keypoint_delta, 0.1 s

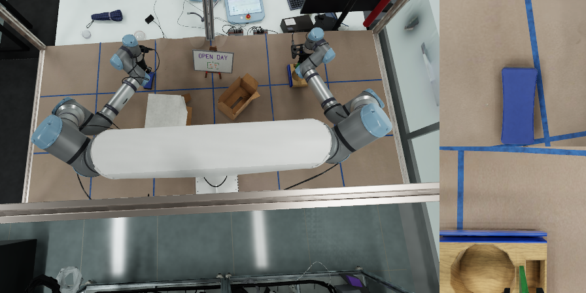R 523 1555 917, 0 100 0, -6 0 100, 30. L -506 1536 823, -2 99 -15, 99 0 -13, 0. Camera 1645, -1 98 22, 100 1 0

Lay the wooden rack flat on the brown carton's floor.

R500501500499500504500500495 L500500500496500501505500500
